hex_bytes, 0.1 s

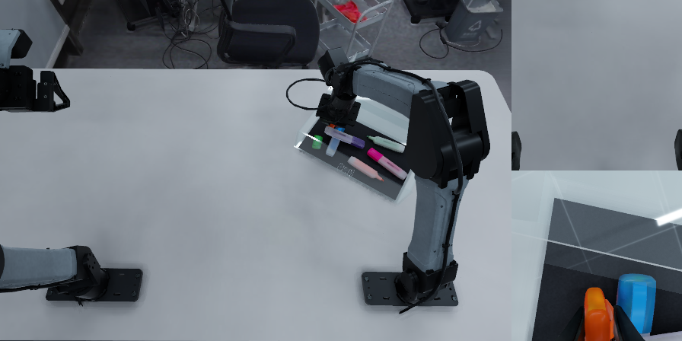R 223 691 530, 10 96 26, 94 0 -34, 18. L -400 425 371, 2 90 44, 100 -2 0, 98. Camera 733, 0 88 47, 100 0 0

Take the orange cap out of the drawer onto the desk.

83A7FF6F98027F3801F84800800800800800800000
